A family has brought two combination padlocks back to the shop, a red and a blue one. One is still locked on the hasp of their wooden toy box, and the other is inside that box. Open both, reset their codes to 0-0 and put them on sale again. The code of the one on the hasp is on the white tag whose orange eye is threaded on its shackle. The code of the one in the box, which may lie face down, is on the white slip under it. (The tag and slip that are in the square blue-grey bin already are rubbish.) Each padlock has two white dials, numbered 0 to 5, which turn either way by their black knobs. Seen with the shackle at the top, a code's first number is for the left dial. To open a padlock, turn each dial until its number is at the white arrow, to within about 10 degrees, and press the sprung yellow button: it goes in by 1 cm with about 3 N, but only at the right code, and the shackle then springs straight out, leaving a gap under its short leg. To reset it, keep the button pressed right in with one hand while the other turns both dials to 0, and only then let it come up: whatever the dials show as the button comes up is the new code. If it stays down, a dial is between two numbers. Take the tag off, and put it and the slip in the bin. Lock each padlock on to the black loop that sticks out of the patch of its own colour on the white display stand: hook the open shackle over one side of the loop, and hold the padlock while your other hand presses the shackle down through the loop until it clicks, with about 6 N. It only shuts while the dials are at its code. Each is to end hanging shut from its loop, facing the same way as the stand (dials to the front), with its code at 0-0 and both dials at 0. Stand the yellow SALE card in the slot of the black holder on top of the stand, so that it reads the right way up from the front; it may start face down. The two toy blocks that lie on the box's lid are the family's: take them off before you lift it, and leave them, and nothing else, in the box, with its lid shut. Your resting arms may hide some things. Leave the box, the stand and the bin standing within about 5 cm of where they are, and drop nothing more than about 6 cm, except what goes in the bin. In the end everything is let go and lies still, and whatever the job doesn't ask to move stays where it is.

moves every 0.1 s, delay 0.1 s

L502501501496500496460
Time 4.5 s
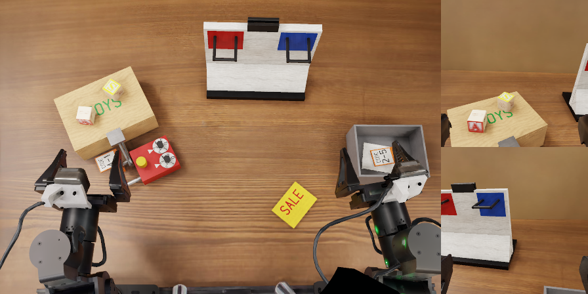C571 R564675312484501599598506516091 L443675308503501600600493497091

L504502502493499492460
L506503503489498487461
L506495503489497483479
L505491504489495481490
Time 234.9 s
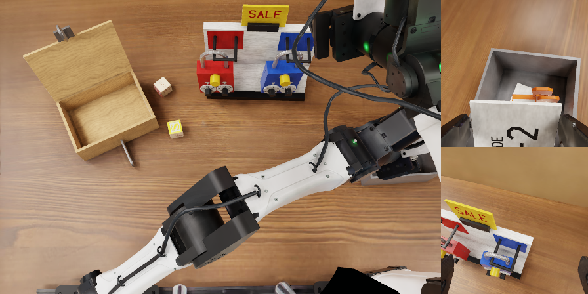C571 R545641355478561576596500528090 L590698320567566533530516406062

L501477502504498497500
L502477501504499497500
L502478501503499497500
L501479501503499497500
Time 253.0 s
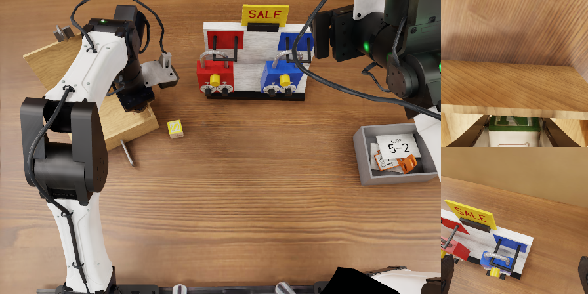C571 R545641355478560576596500528090 L453717350497600500550502413029

L492514498
L492514498
L492515499
L493516499
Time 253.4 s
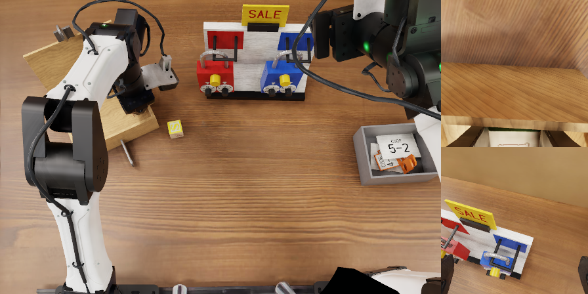C571 R545641355478560576596500528090 L452719350496600500550502413029

L494516499
L496514498
L497512498
L497510498
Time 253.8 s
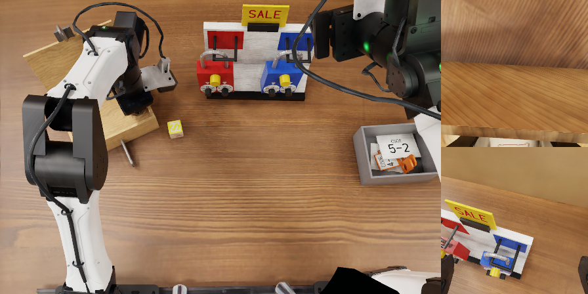C571 R545641355478560576596500528090 L451721350495600500550503414029

L497509498
L498509498
L499508498
L500505499
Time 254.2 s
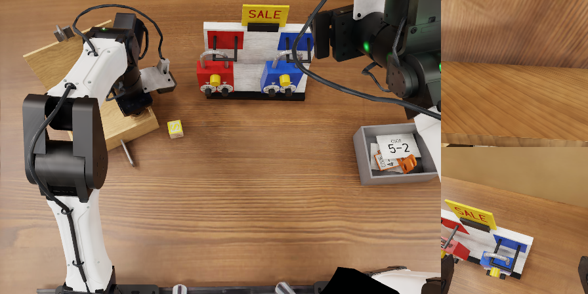C571 R545641355478560576596500528090 L450723350495600499550502413029

L501502499
hold
hold
hold
L501500500499500499522
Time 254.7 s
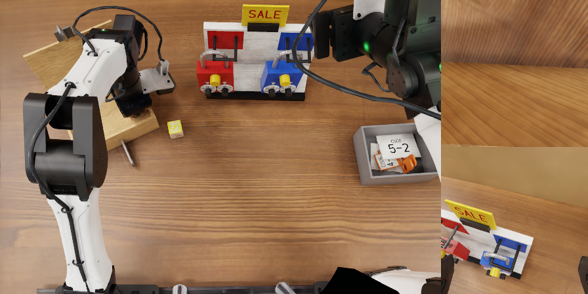C571 R545641355478560576596500528090 L450723350495600499550501413029

L501500500499500499522
L501499500500500500514
L500497502
L499496502
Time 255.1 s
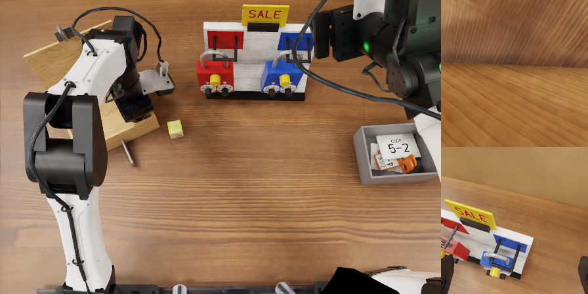C571 R545641355478560576596500528090 L450724349496600498550500413050

L500497502
L500481506503500500500
L500465510506500500500
L500450511507500500500
L499438511508500501500
L508430506509503501508
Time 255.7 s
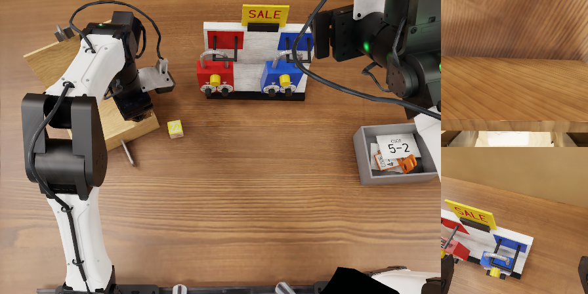C571 R545641355478560576596500528090 L450717348497600494550496414050

L517427502510506502508
L528443493508510502500
L535459489507513502500
L535472483504514503500
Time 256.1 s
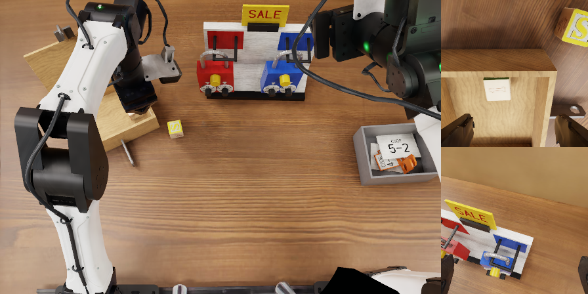C571 R545641355478560576596500528090 L458702346497600498543500410057

L521480486503510503500
L519492485503510504500
L518500486503510504500
L520502486503511504500
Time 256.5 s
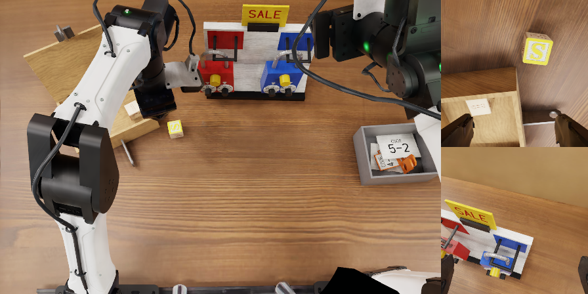C571 R545641355478560576596500528090 L468703341497600497533498406057

L518500489504510504500
L508494494505507503500
L502494497505505503500
L498496500505503503500
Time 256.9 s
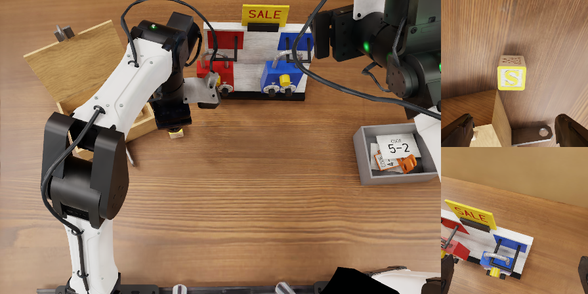C571 R545641355478560576596500528090 L473707337496600496526497403057

L498498500505503504500
L498498499504503504500
L498498499504503504500
L498498500504503504500
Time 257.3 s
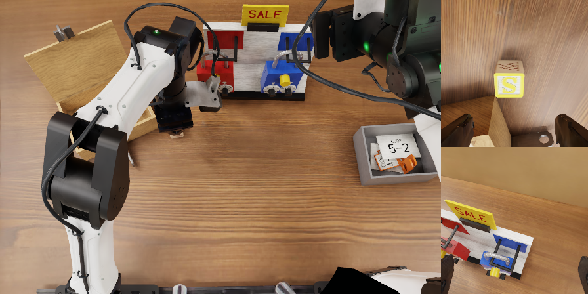C571 R545641355478560576596500528090 L474709337496600496525497403057

L498499500503503504500
L498500500503503504500
L497499500503503504500
L496498499502502504500
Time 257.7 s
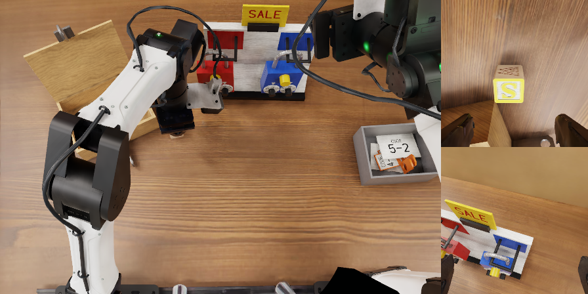C571 R545641355478560576596500528090 L475711337496600497524498403057

L496497500502502504500
L496497500503502504500
L496497500503502504500
L496496500503502504500
L497495501503502503500
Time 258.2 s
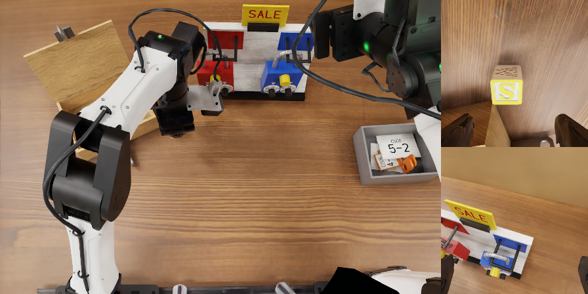C571 R545641355478560576596500528090 L474711336494600497523498403057

L498494502503501502500
L499494502
L500494501
L500495501
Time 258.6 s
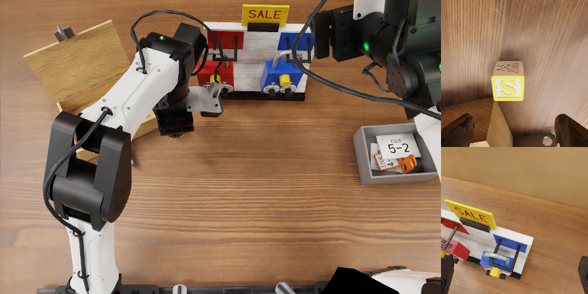C571 R545641355478560576596500528090 L474711337492600498522500402057

L500497500
hold
hold
hold
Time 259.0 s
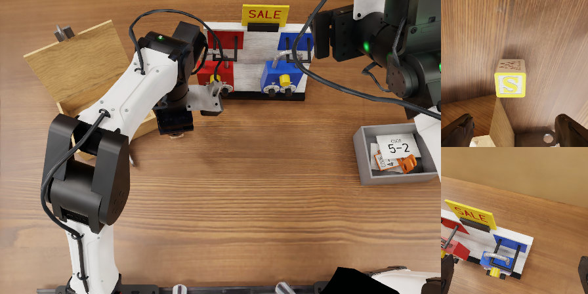C571 R545641355478560576596500528090 L474710337492600499522501402057

L500506500
L500512501
L500519501
L499523501
L498525499497500500500
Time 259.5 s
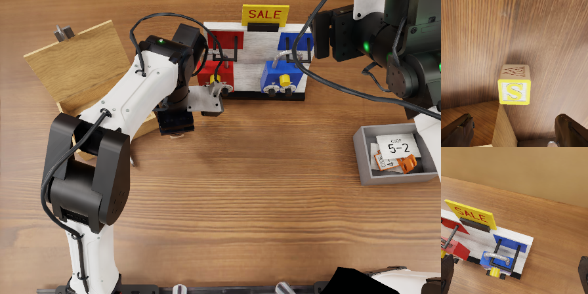C571 R545641355478560576596500528090 L474713338493600503522504403057

L497526498496500501500
L497526497495500501500
L496526497495499501500
L496526497495499501500
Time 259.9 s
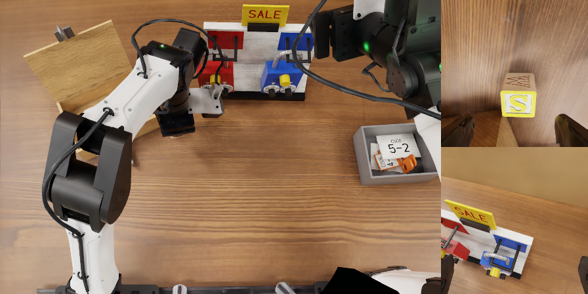C571 R545641355478560576596500528090 L475716339494600504521505402057

L496525497495499501500
L496524497495499501500
L496524496495499501500
L496521496495499501500
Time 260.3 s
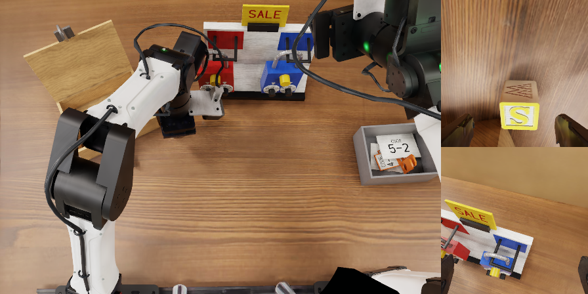C571 R545641355478560576596500528090 L475719339494600504521505402057

L496519496495499501500
L496517496495499501500
L496516496495499501500
L496517496495499501500
L496516496495499501500
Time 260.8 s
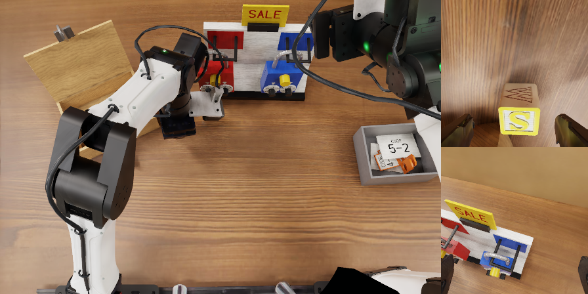C571 R545641355478560576596500528090 L475720339493600503521504402057

L498513496496500501500
L498506499
L499502500
hold
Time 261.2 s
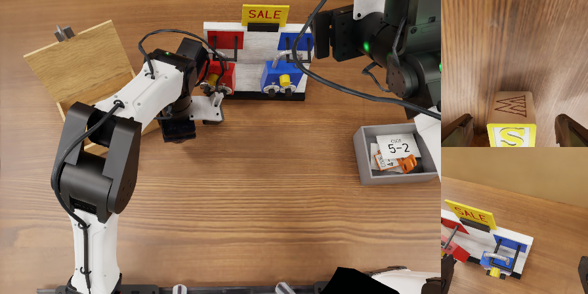C571 R545641355478560576596500528090 L474723338492600500521501402057

hold
hold
hold
hold
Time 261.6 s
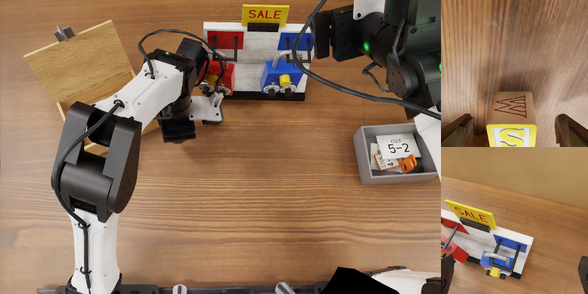C571 R545641355478560576596500528090 L474724338492600499521501402057

hold
hold
hold
hold
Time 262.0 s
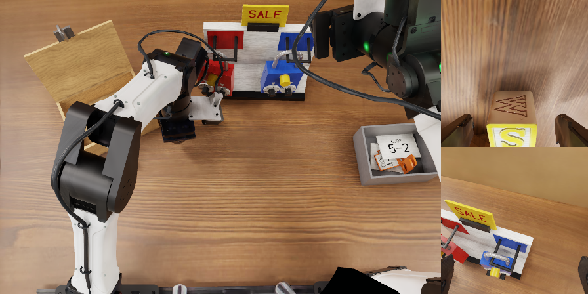C571 R545641355478560576596500528090 L474724338492600499521501402057

hold
hold
hold
hold
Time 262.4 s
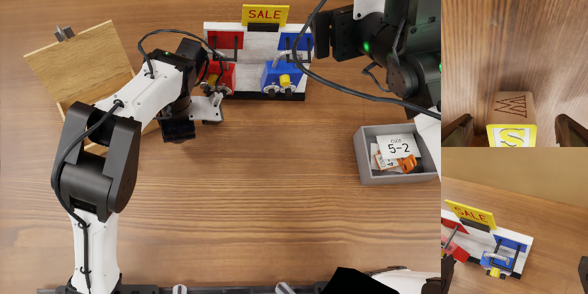C571 R545641355478560576596500528090 L474724338492600499521501402057

hold
hold
hold
hold
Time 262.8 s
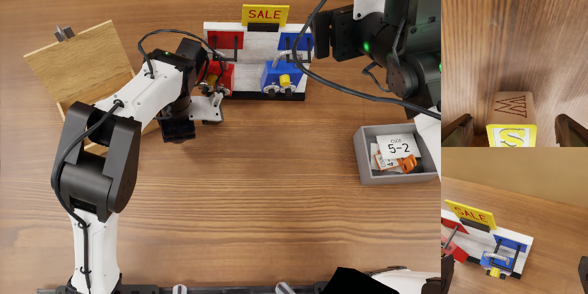C571 R545641355478560576596500528090 L474724338492600499521501402057

hold
hold
hold
hold
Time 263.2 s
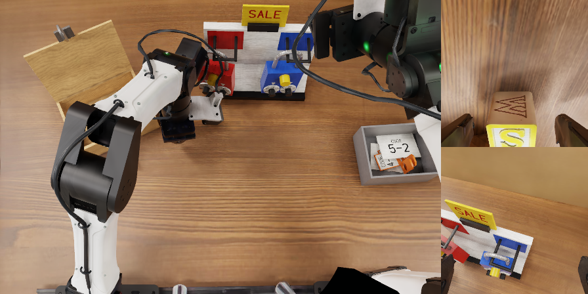C571 R545641355478560576596500528090 L474724338492600499521501402057

hold
hold
hold
hold
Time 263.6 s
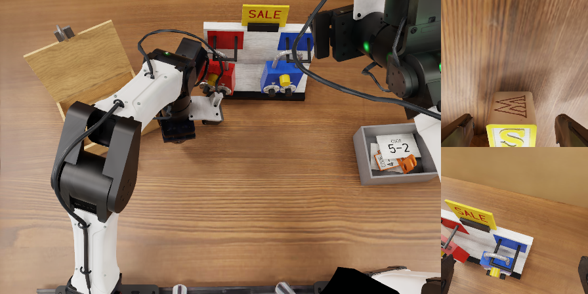C571 R545641355478560576596500528090 L474724338492600499521501402057

hold
hold
hold
hold
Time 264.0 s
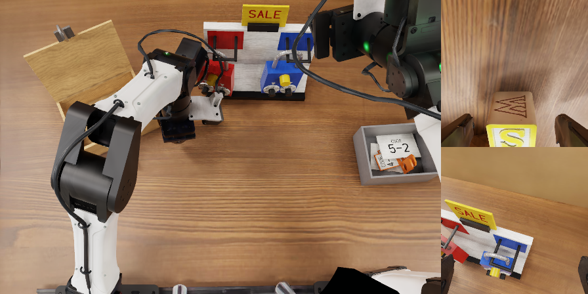C571 R545641355478560576596500528090 L474724338492600499521501402057

hold
hold
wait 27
L500500500500500500461
L500500500500499500461
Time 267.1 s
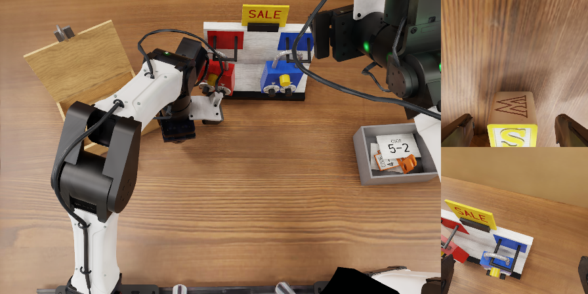C571 R545641355478560576596500528090 L474724338492600499521501402034

L500500500500499500481
L500500500500500500490
L500500500500500500490
L500500500500499500490
L500487498501500500490
L499475496502500499490
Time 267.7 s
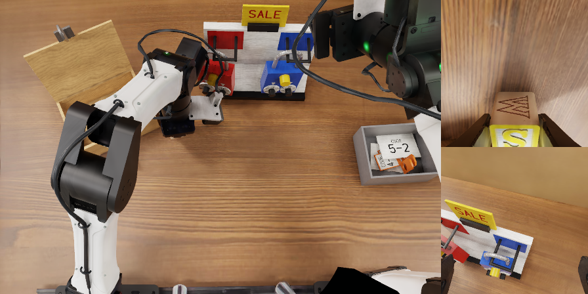C571 R545641355478560576596500528090 L474723338492600499521501402030

L499456498504500499490
L500436503507500497490
L493431510510498497490
L486437511510496497490
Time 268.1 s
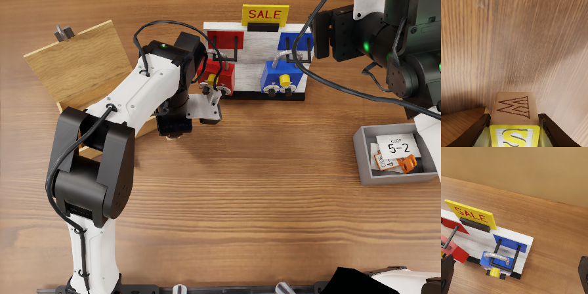C571 R545641355478560576596500528090 L473711336492600498522500402030

L472461510505493498490
L464480511503492500490
L462491512501492500490
L462493512501493500490
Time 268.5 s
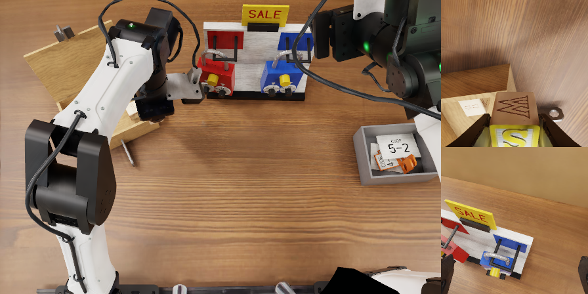C571 R545641355478560576596500528090 L461703340493600500532502405030

L462495513501493500490
L461499512500493501490
L473501508499495501490
L474506508500495501490
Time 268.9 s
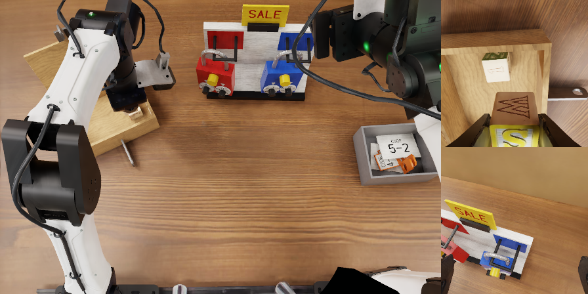C571 R545641355478560576596500528090 L449702344493600500543503410030

L471511510500495501490
L476510507500496501490
L486519503499498501490
L497525499
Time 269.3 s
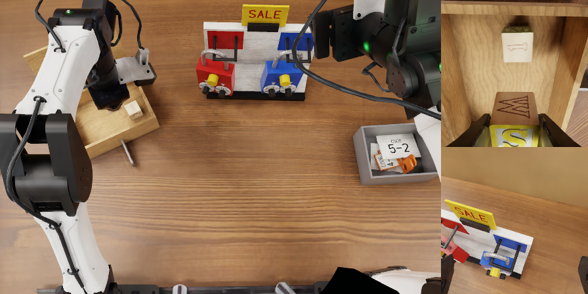C571 R545641355478560576596500528090 L441705347493600499549503413030

L501531494497502501490
L501527488494502501490
L501524489495502501490
L501521492498502501490
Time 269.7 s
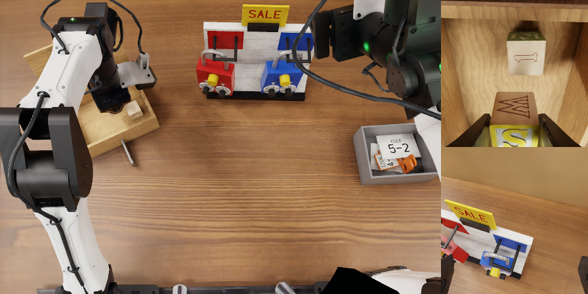C571 R545641355478560576596500528090 L441712347493600499548502413030

L501521492498502501490
L500520491496502501490
L501518491496502501490
L501516492497502501490
